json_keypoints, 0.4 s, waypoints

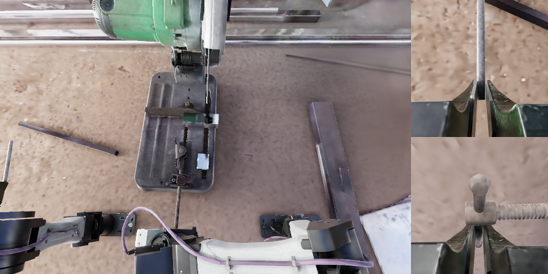R -30 28 67, 7 25 -97, 100 -6 5, 8. L 114 577 139, 86 14 -48, 17 -99 2, 10. Camera 56 -31 738, 33 1 -94, 1 -100 -1
{"right": {"points": [-38.4, -2.4, 182.5, -44.3, 28.6, 65.9, -16.5, 26.9, 67.4]}, "left": {"points": [10.6, 560.1, 196.9, 116.8, 562.4, 139.1, 111.7, 591.8, 138.6]}}

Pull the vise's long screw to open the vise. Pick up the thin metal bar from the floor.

{"right": {"points": [-39.2, -2.2, 182.7, -77.0, 28.4, 66.5, 0.2, 26.0, 66.4]}, "left": {"points": [40.5, 544.5, 202.8, 146.1, 540.7, 144.9, 144.8, 560.7, 144.7]}}
